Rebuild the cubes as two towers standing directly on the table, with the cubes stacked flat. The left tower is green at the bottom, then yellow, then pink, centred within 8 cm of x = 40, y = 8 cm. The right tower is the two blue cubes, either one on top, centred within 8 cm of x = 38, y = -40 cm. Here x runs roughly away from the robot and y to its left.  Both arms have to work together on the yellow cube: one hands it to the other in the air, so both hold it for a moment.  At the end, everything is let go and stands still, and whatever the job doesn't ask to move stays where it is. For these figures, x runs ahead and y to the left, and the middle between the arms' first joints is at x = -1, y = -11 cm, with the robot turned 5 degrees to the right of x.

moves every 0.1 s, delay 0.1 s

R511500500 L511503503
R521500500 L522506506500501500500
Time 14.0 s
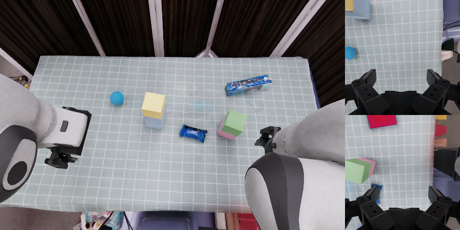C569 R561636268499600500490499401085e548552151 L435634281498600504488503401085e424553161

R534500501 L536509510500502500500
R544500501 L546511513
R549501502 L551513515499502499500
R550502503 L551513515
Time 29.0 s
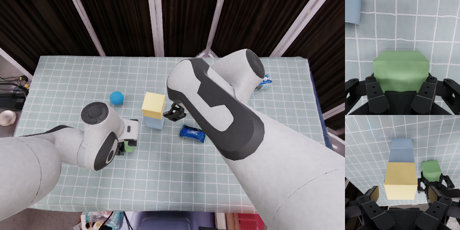C569 R496653320443582511481499402085e546548209 L451700296500600500498500400058e433549226

R473541516 L500503501500499500527
R473542517 L500503502500500500519
R481531517 L500493502500500500511
R488520516 L500482502
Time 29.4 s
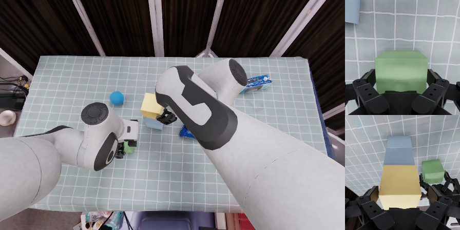C569 R489662320443582510480498402085e544550214 L451700296500600500498500400084e433549226

R495510515503500500460 L502468505
R498503514503500500460 L504456506499500498500
R498502512503500500460 L505457506
R499502512503500499460 L510456511499500493500
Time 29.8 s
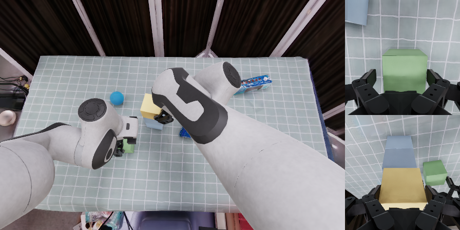C569 R488665321443582510480498402073e543551217 L451695297500600501499501400085e433548221

R499503511503500499460 L514457515499501488500
R499503511502500499460 L516459518498501485500
R499498510502500499460 L518459521498502484500
R499493510502500499460 L518459524498502483500
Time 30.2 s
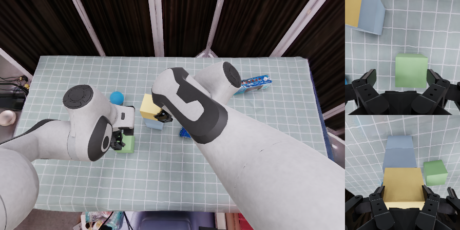C569 R488664321444582510479498402058e543551217 L454682301508600502501502400085e432545212

R499490510 L519460525499503483500
R499488508502496499490 L520460525499503482500
R500487506501493499490 L521459525499503482500
R501487503500490499490 L521460525499503482500
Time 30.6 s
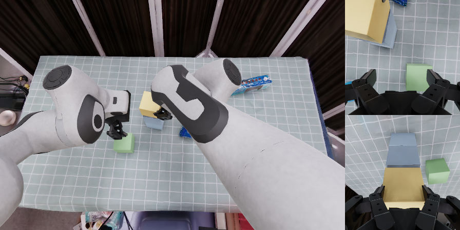C569 R487662323443582511480500402058e543551217 L459671308523597502501502400085e431545209

R503487503500487500490 L522459526499503482500
R505488503500486500490 L522460525499503482500
R506490504500486500490 L521463524499503483500
R506493505500489499490 L517472520499503486500
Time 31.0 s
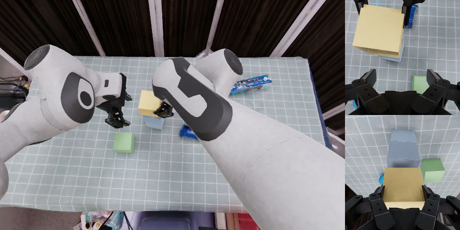C569 R487658323442582506490500400058e543551217 L464657315539592502501501400085e430545209

R504496505500492499490 L515478518499503487500
R503500504500494499490 L514483516499503489500
R502502504499496499490 L513486515499503490500
R503503503499497499490 L511488515499503491500
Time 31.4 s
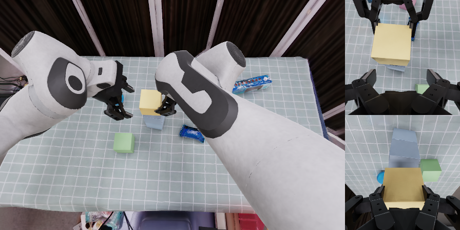C569 R488656323442581503496501400058e544551217 L467650319547588502501501400085e429545209

R503503504499497499490 L510490514499503492500
R502503505 L509492513499503492500
R501503504 L509493512499503492500
R500502503 L508493512499502493500
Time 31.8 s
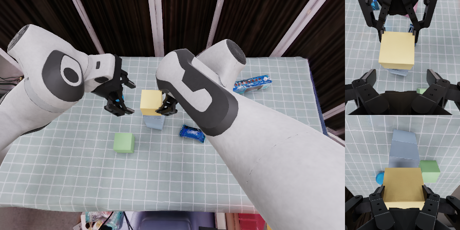C569 R488657323443582501498500400058e544551218 L469646321551586502501501400085e429545210

R499501501 L508493512499502493500
L507495510499503494500
L506497508499503494500
L505499507499503495500
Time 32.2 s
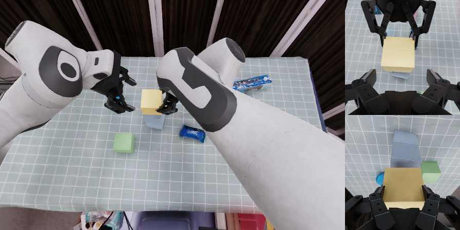C569 R488657324443582500499500400058e544552220 L470645322554584502501501400085e429545211

L505500507499503496500
L505500507499503496500
L505500507499503496500
L504501506499502496500
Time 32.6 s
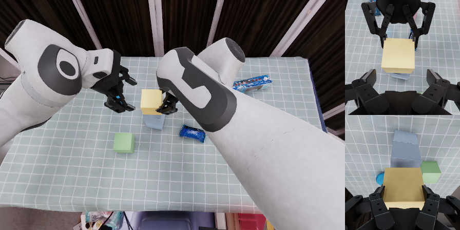C569 R488657324443582500499500400058e544552220 L471644322555584501500501400085e429545212

L503502505
L502501503
L502500501
L502499499
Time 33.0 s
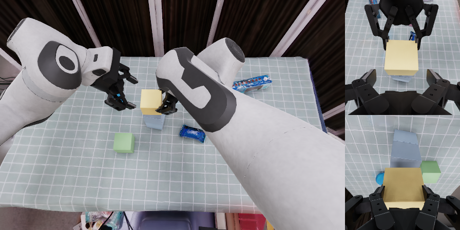C569 R488657324443582500499500400058e544552220 L471645324557582499499500400085e429546215

L501498498
L501499498
L501499498
L500499498
L500499498
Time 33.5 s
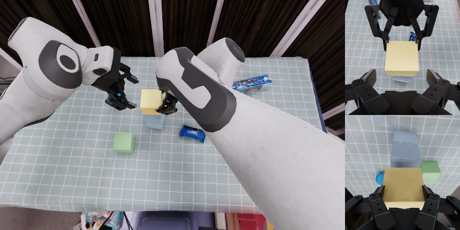C569 R488657324443582500499500400058e544552219 L472645324558582499498500400085e429546215

L499499498
L499499498
L500499498
L500499498
L500499498
L500500498
L500500498
L500501498
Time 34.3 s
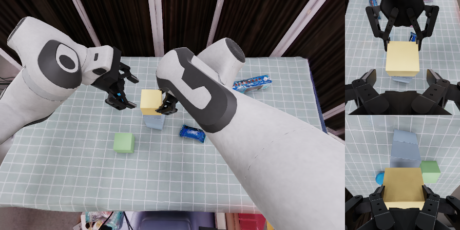C569 R488657324443582500499500400058e544552219 L472644324558582499498500400085e429546215

L500501498
hold
hold
hold
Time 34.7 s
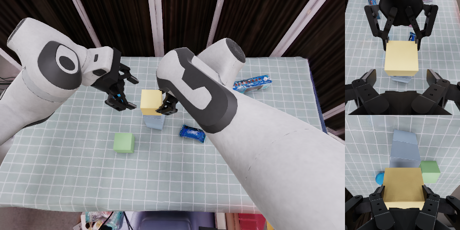C569 R488657324443582500499500400058e544552219 L472644324558582499498500400085e429546215

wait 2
L503509504
L506517506
L513529506501501501500
L520538506
L524542506
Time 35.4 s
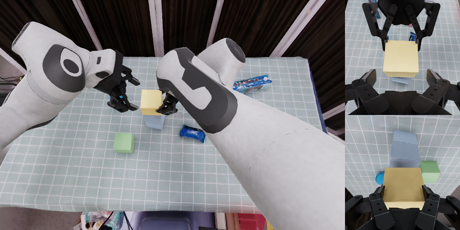C569 R488657324443582500499500400058e544552219 L473647323557582499500499400085e430546216

L524541507
L516530507
L509519508
L503510507
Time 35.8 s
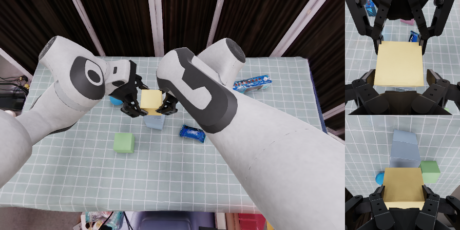C569 R488657324443582500499500400058e544552219 L479656323557582499499499400085e432547220

L500506507
L499503506502502500460
L499503505502502500460
L499503505502502500460
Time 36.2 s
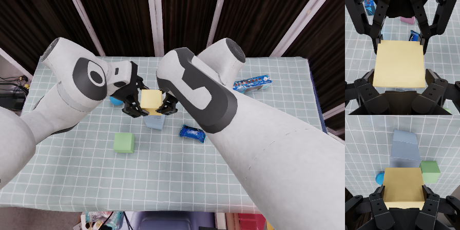C569 R488657324443582500499500400058e544552219 L480658323557582499500499400076e432547221

L499503504501503499460
R499499502 L499503503501503499460
R499498502 L500503503501503499460
R499498502 L500503503501503499460
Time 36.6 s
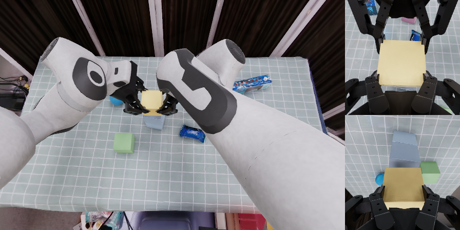C569 R489657323443582501499500400058e544552219 L480658323557582499500499400058e432547221

R499498501 L500503502501503499460
R499498501 L500503502
L500503502
R500498500500499501527 L500503501
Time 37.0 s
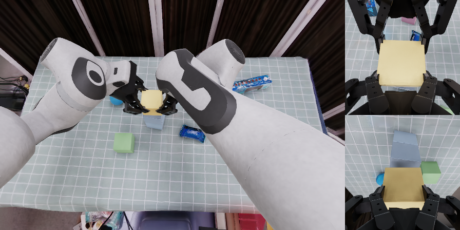C569 R488657324443582501498500400058e544551219 L480658324557582500499500400058e432547221

R500498500500499501527 L500503501
R500498500500499501527 L489503498
R499498500500499501521 L478502496
R507491500500499500512 L468498488
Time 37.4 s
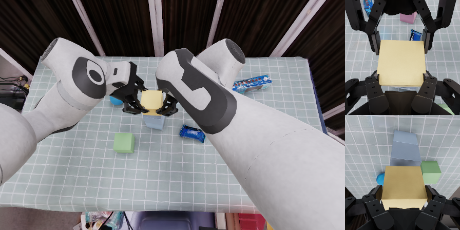C569 R488657324443582501498500400073e544551219 L479659324558582499496502400058e432548222

R515486498 L461494481498497501490
R520500496500501500500 L460491471498497501490
R523516495500504499500 L462488462499497502490
R519534492499507499500 L465485455499497502490
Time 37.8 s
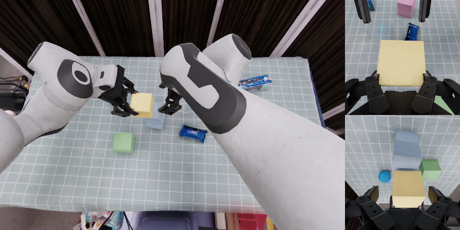C569 R491653325442581502497501400085e545551218 L469661322559581497495500400058e430548222

R514547490499509499500 L466484451500497502490
R509549492500510499500 L467484450500496502490
R507547494501510498500 L466485450500496502490
R504535496501507498500 L468492451500496502490
